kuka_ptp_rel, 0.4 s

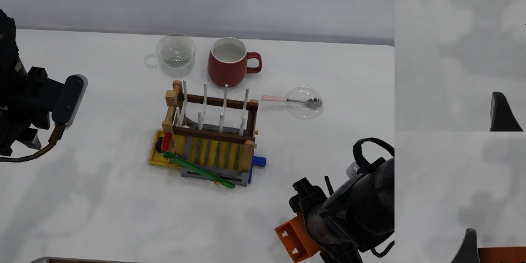R joints 35 112 -26 83 -12 13, 214 -200 91, 24 -5 -97, -84 -50 -18, 60. L joints -10 104 -59 6 48 79, 310 254 188, 0 5 -100, -100 9 0, 29. Camera 8 -16 694, 54 3 -84, 5 -100 0

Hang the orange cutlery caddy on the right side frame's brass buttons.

R: PTP_REL {A1 -13.71, A2 0.42, A3 -4.12, A4 -10.57, A5 14.03, A6 9.05}
R: GRIP(18.7)
L: GRIP(29.9)
